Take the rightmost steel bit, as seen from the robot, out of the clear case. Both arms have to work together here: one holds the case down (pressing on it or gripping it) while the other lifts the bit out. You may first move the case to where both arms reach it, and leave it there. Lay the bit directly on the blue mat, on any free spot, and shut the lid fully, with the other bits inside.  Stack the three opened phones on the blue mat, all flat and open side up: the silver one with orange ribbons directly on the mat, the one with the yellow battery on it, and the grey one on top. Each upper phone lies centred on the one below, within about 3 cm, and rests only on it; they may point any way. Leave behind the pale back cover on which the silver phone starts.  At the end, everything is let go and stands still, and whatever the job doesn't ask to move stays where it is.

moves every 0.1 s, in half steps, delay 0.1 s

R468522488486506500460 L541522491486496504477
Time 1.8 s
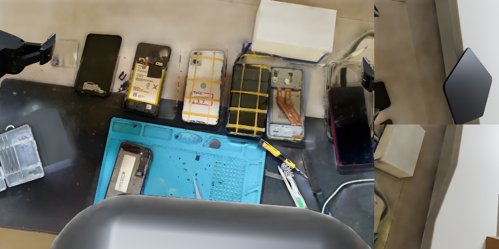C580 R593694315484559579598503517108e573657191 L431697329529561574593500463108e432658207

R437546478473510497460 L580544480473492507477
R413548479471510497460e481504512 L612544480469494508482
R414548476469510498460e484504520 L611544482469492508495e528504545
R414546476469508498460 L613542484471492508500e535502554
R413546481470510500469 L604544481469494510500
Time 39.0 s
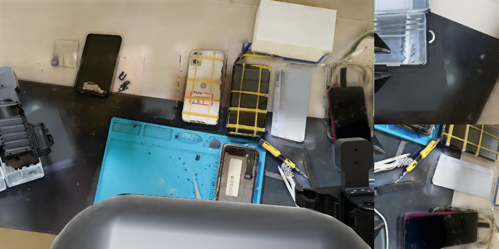C580 R567719255498593537600500507086e611630174 L424731272487599495593514534025e388634217

L504510498
L504504498500500500475
L504502500500500500475
L504500498500500498487
L504500498
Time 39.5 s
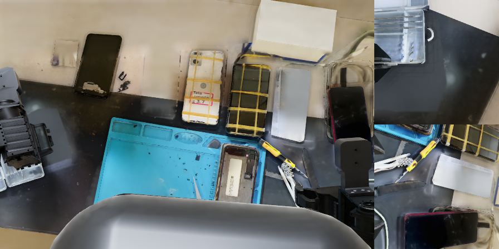C580 R567719255498593537600500507086e611630174 L424733272486599496593514534002e389634217

L504500498
hold
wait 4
R449500498507486505460 L506484497
R401500496513474510460 L511466495
R372500492516468512460 L535474490500506502499
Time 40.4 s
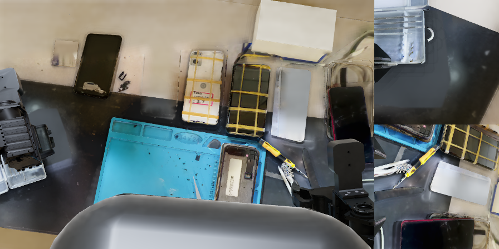C580 R558719255491591541599502517057e610632175 L427729271488599495593513534002e390635216

R374500493516468512460 L562492482500512502499
R372498494514468514460 L581502474500514500499
R376498493514468512468 L580500476502514500499
R378498493516470512485e463536513 L564504482502510500499
R376498493516470512500e459538513 L551510488500508500499
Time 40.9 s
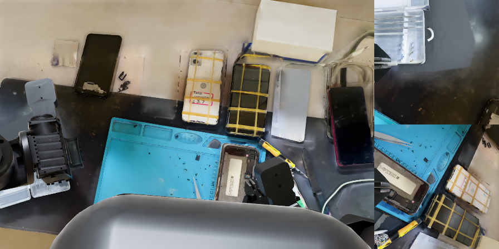C580 R527718254469582548589507545000e604639178 L443729264486599496596514524002e394639215

R376500491514468512500 L524516497e510508513
R376500495516468512500 L506522503e502502514
R429500499509482505500 L493514507
R477500497 L495504505
L499500504
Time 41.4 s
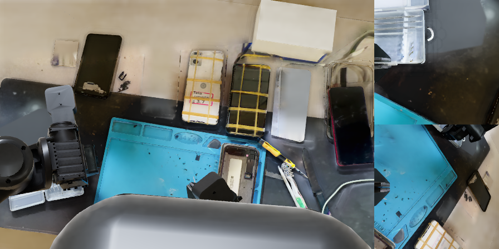C580 R505718253455575547578508562000e596646182 L447732263486599496597514522002e396641216

L499500504
L499500504
L499500504
L499500504
hold
hold
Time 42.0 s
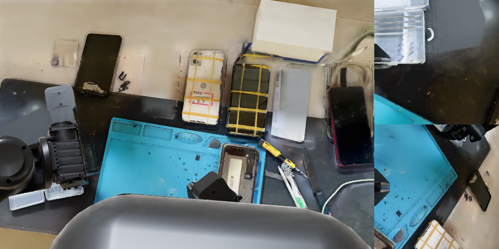C580 R505718253455575547578508562000e595647183 L447733264486599496597514522002e396641216

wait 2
R449504498507486505500 L500500500502500500519
R399506494513472510500 L500500500502500500519
R376506493516468512500 L500498496500500500514
R376508495516468512500
R376508495516468512500 L498480500
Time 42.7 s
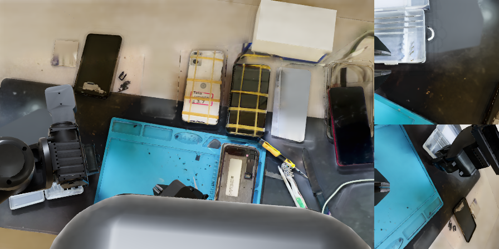C580 R486719252441567544565507576000e589651189 L447732264486599497597514522019e396641216

R378508495517468510500 L498460500e477478509
R381510497517468510500e429526541 L488468503499498506490e482482514
R383510496515468510500e425520544 L480482504498498512490
R408516507509482505500 L476494503496498517494
R430520521504494501500 L474500503496498519500
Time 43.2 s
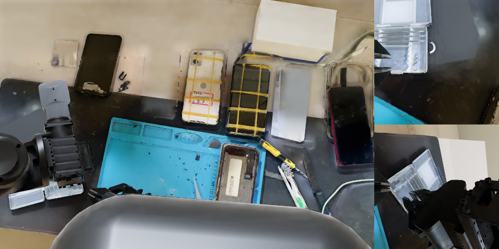C580 R453722251424555534541500591000e571658200 L442726264478597494595523523010e394639219

R448520521 L474502503496496519500
R458518517 L472502505496496519500e492482547
R471514514 L486502504497498510500e486478548
R479510511 L491498507
R491506505
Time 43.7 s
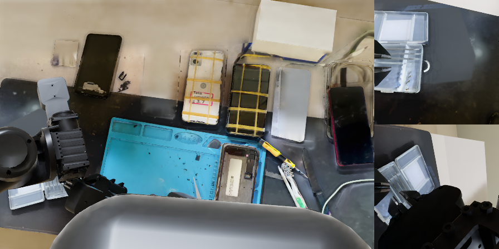C580 R444726256423555534540500592000e559659205 L438727264467594490591535524010e393637225

R496502500
hold
hold
R500508496
R499514494
R500516496
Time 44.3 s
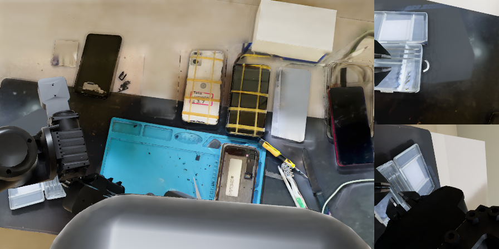C580 R443727256423554534540500592000e558659206 L437727264467594491591535524010e393637226

R500514498
R502512498
R504512498
R505512495e504498516
R507516495e506498517
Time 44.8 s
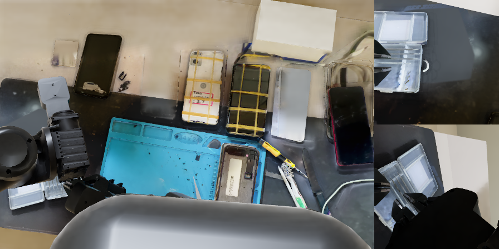C580 R443729255423554534541500591000e557659206 L437727264467594491591535524010e393637226

R510516497
R510514497
R510514497
R510514497
R510514497
R510514497
R510514497
R510514497
R510514497 L498506498
R510514497 L496512497
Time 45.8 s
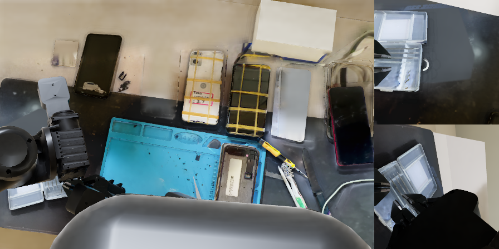C580 R443729255422553534540500592000e557659208 L438727264467594491591534524010e393637226

R510514497 L493512495
R510514497 L495514495500502500500
R510514497 L495514493e496490513
R510514497 L493512493e494490517
R510514497 L494506499
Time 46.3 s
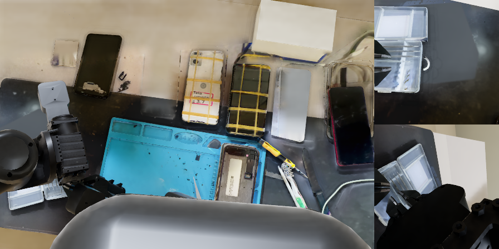C580 R443729255422553534540500592000e557659208 L437730263467594491591534524010e393636226

R510514497 L498504500
R510514497 L498504500
R510514497 L498506500
R510514497 L498506500e498492514
R510514497 L500504500e498492516
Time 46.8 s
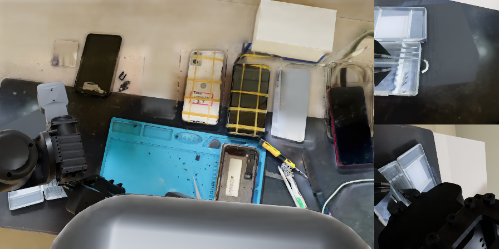C580 R443729255422553534540500592000e557659208 L436731263467594491591534524010e392636228

R510514497 L496502500
R510514497 L498504500
R510514497 L498506500
R510514497 L496506499
R510514497 L500500500
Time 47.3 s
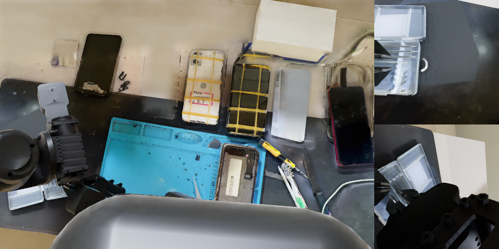C580 R443729255422553534540500592000e557659208 L436731263467594491591534524010e392635229

R510514497
R510514497
R510514497
R510514497 L500502500500500500490
R510514497 L500502500500500500490
R510514497
R510514497
R510514497
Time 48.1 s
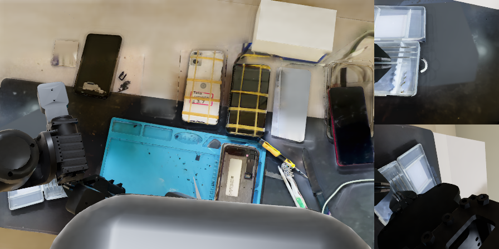C580 R443729255422553534540500592000e557659208 L436731263467594491591534524002e392635229

R510514497
R510514497 L502494500
R510514497 L502486500
R510514497 L500480500
R510514497 L500480500
R510514497 L498480500
R510514497 L500480498e488480514
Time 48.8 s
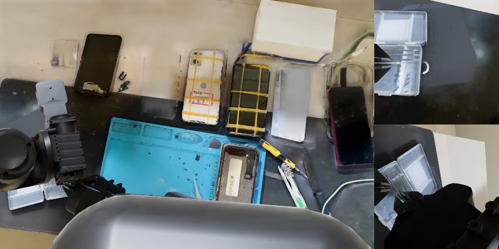C580 R443729255422553534540500592000e557659208 L436727263467594491591534523002e391633230

R510514497 L498488500e490484513
R510514497 L498496502
R510514497
R510514497
R510514497
R510514497
R510514497
R510514497
R510514497 L506492530
R510514497 L513486557
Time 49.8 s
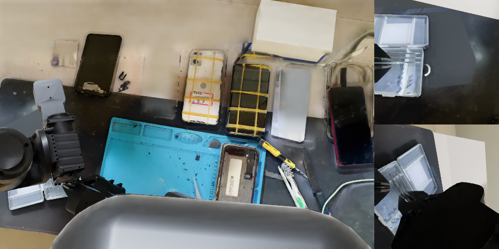C580 R443729255422553534540500592000e557659208 L436726264467594490591535523002e391632232

R510514497 L530486567503500496499
R510514497 L541492555503500492499
R510514497 L568502528505504479499
R510514497 L590508507508506469499e510504513
R510514497 L599510490508508467499e511508507
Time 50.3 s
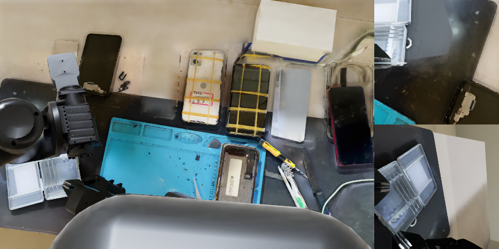C580 R443729255422553534540500592000e557659208 L447725275478597494595523523002e395634237

R510514497 L601510487506508467499
R510514497 L583514488505506475499
R510514497 L559518487504504483499
R510514497 L535522488501502492499
R510514497 L517522490
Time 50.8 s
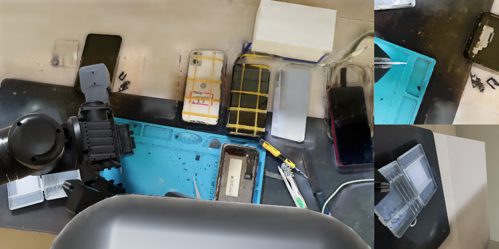C580 R443729255422553534540500592000e557659208 L468728272500600500598500518002e398638237

R510514497 L513522492
R510514497 L513524492
R510514497 L507516493
R510514497 L501506496
R510514497
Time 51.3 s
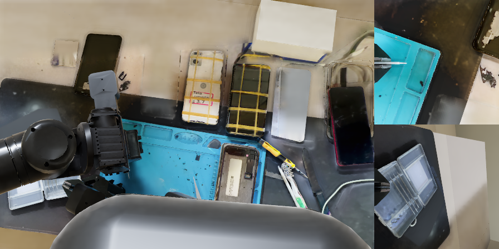C580 R443729255422553534540500592000e557659208 L470732271500600500598500518002e401640237

R510514497
R510514497
R510514497
R510514497
R510514497
R510514497 L502500500500500500518
R510514497 L500500500500500500518
R510514497 L500498500500500500513
R510514497
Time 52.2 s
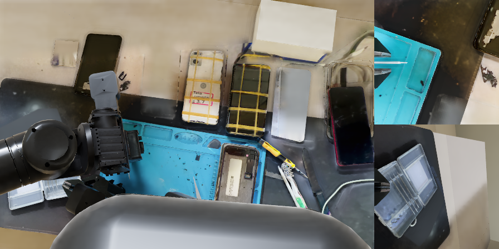C580 R443729255422553534540500592000e557659208 L470732271500600500598500518017e401640236

R510514497 L498472500
R510514497 L498446500
R510514497 L457456497501498494500
R510514497 L418478492503498490500
R510514497 L381494486501498494500
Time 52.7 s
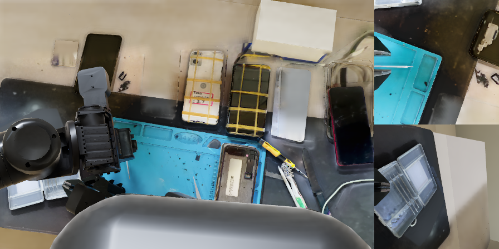C580 R443729255422553534540500592000e557659208 L462725271504600501598496519018e392632234

R510514497 L383494482501500490500
R510514497 L377496483501500490500
R510514497 L377496481501498492500
R510514497 L382498472502500488522
R510514497 L386500462502502486522
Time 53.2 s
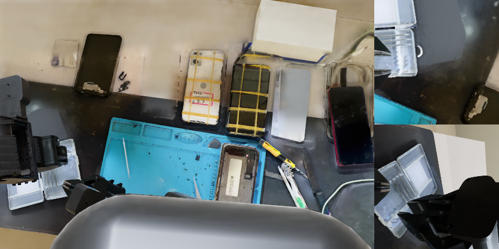C580 R443729255422553534540500592000e557659208 L434724267517598504597482519025e377610227

R510514497 L394504441502504482514
R510514497 L406508425503506475500
R510514497 L426518443499502488500
R510514497 L445526466
R510514497 L481516490
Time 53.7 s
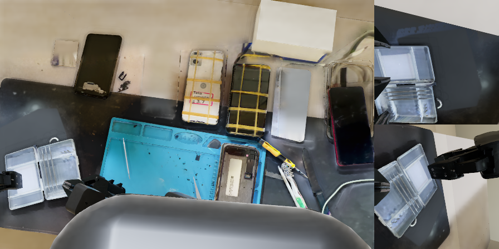C580 R443729255422553534540500592000e557659208 L414726256531595505594469516039e372596224

R510514497 L495508495
R510514497 L502502498
R510514497
R510514497
R510514497
R510514497
R510514497
R510514497
R510514497
R510514497 L502508500500502500500
R510514497 L504518501
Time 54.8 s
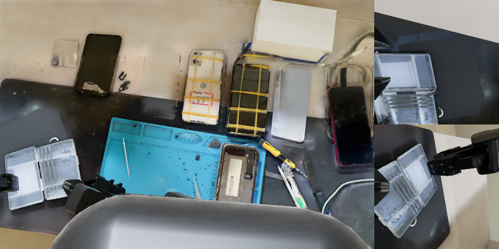C580 R443729255422553534540500592000e557659208 L413727254530595505594469516039e372597224

R510514497 L508518503
R510514497 L507514505
R510514497 L509508505
R510514497 L513504506
R510514497 L515500506
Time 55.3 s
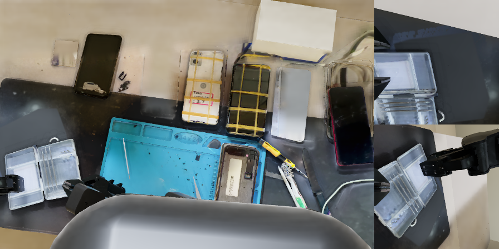C580 R443729255422553534540500592000e557659208 L415731254530595504594470515039e373601224

R510514497 L517498508
R510514497 L511490507
R510514497 L511480507
R510514497 L511474507
R510514497 L511474507
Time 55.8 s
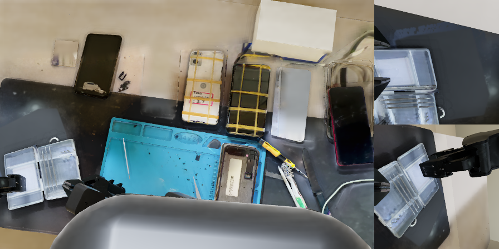C580 R443729255422553534540500592000e557659208 L415729254529596504594471515040e372599224

R510514497 L511472507
R510514497 L511470507
R510514497 L499480504
R510514497 L484490502
R510514497 L484512500
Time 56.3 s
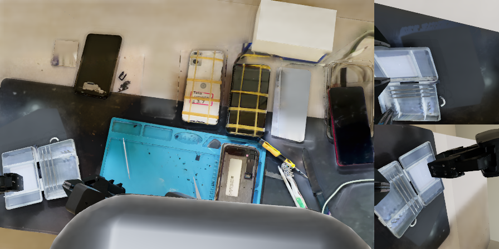C580 R443729255422553534540500592000e557659208 L415724255531595505594469515040e372596224

R510514497 L488528499
R510514497 L500524498
R510514497 L508512501
R510514497 L516506502
R510514497 L519504504
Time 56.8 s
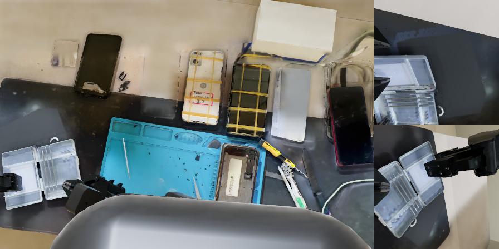C580 R443729255422553534540500592000e557659208 L415728255530595505594470515040e372598224

R510514497 L517490508
R510514497 L515476510
R510514497 L509480509
R510514497 L505492507
R510514497 L503496506
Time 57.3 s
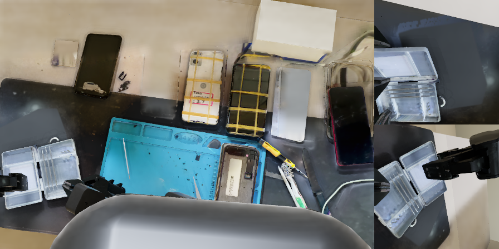C580 R443729255422553534540500592000e557659208 L418726255530595504594470515040e372598224

R510514497 L501496506
R510514497 L501498506
R510514497 L501498506
R510514497 L501498506
R510514497 L500498504
R510514497
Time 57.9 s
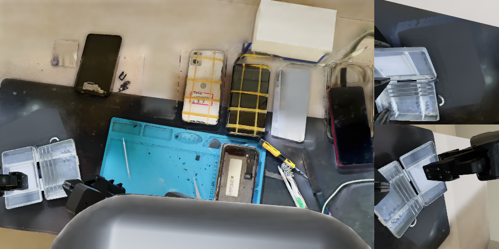C580 R443729255422553534540500592000e557659208 L418726255530595505594469515040e372597224

R510514497
R510514497
R510514497 L510484503
R510514497 L519468504
R510514497 L531462506
R510514497 L537464509
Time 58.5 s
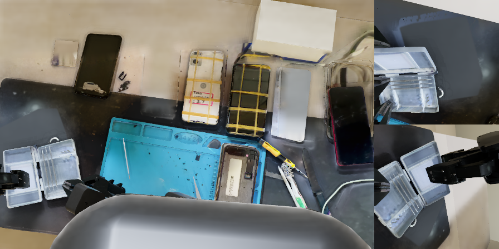C580 R443729255422553534540500592000e557659208 L420722256530595505594469516040e372595224

R510514497 L544470511
R510514497 L544476511
R510514497e506498513 L544486511
R510514497e506498515 L548492510
R515496494 L547500508
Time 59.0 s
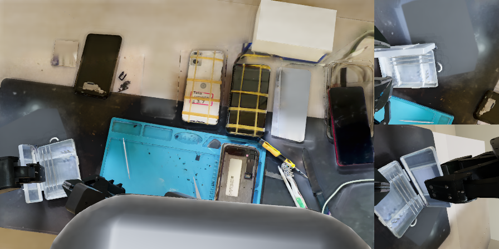C580 R443729255422553534540500592000e559659209 L430716259530595505594470516040e372595225

R521478491 L545506508
R540468497497500492500 L535510508
R553462502495500491500 L527510507
R562462510495502491500 L521512505
R564462512497502490500 L521516503
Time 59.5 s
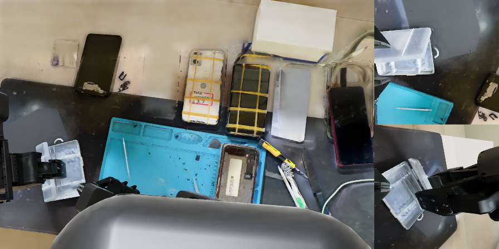C580 R455724254428562531540500592000e570657209 L440718261530595505594469516040e373603225

R564462510497500490500 L519518504
R562462510497500490500 L517518504
R556464511497502492500 L512516501
R546468510497502494500 L508514499
R537476509497500494500 L506514497
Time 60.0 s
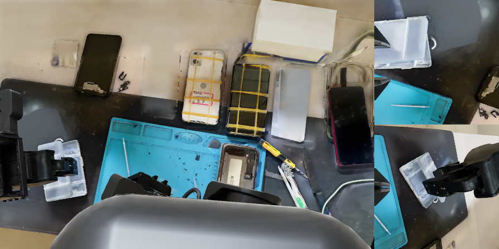C580 R470717255434570529540500591000e582655210 L443721262531595505594469516040e375608226

R529478508500500496500 L504512498
R523482507500500496500 L504510498
R519486506 L502508498
R511488507 L501506496
R505492505 L503510496
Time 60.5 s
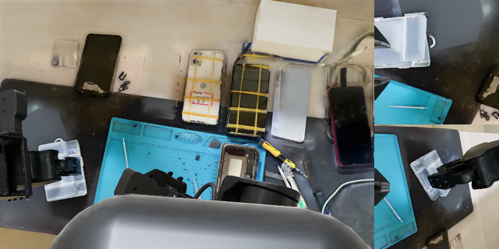C580 R476714255437572528540500592000e586653210 L444723262531595505594469516040e376610226

R500494504 L506514497
R499494504 L506514497
R498496502 L504510498
R498496502 L504510498
R498496502 L501510496
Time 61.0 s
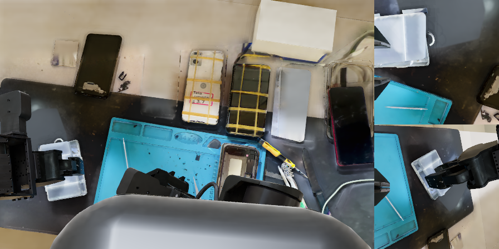C580 R476714255437572528540500592000e587653210 L445725262531595505594469516040e377612226

R498496502 L500510496
L500508496
L501506496
L501504496
L500502496
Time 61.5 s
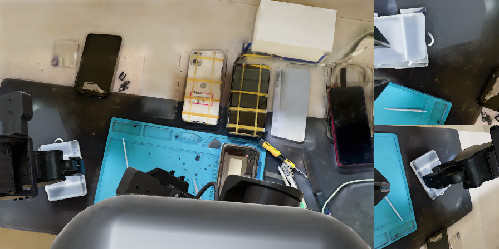C580 R476714256436572528540500592000e590651207 L445726263531595505594469515040e376611226

L500502496
L500504496
L500502496
L500502496
R555492503498518496540 L493480495
R610484507495534493540 L485458492
R636484505493540493540 L468446502505502505540
R633482504491540495540 L459444511509504511540
R635484503491540493540 L450444516512506517540
R636484505493540493540e546454420 L444446521514506518537
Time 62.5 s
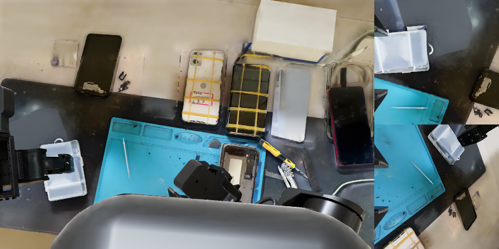C580 R504709258451576542566502575060e601645195 L438715263525596508596474512076e373601226

R636482505495540493539e541450422 L440444524515504520526
R635484501493540493526 L440442524515504520513
R635484503493540493513 L467466514509504511500
R638484505493540493500 L491490505
R583492500495522495500
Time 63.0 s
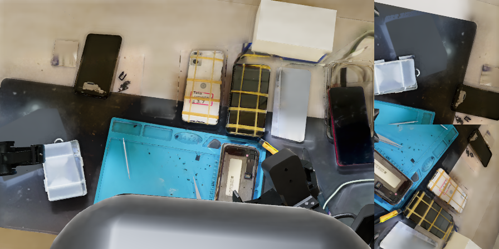C580 R538704260472581551588501547107e612632179 L426704268512598518599486507108e371587224

R528500499500506496500e500492484
Re493504491
hold
hold
hold
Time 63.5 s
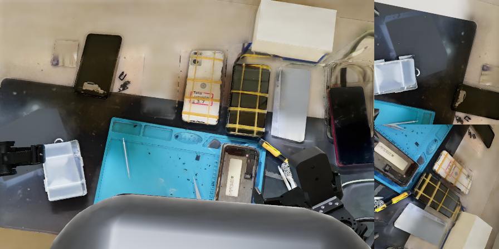C580 R545704260477582552591500541107e614628176 L426704268512598518599486507108e371587224

hold
hold
hold
hold
hold
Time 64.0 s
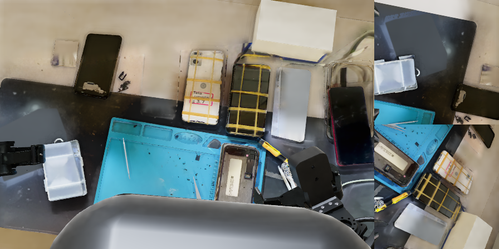C580 R545704260477582552591500541107e614628176 L426704268512598518599486507108e371587224

hold
hold
hold
hold
hold
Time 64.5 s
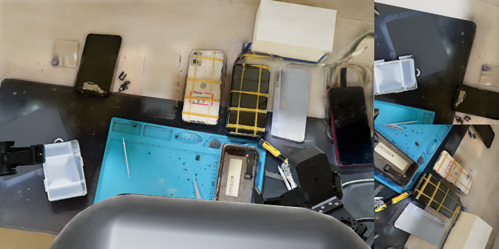C580 R545704260477582552591500541107e614628176 L426704268512598518599486507108e371587224

done
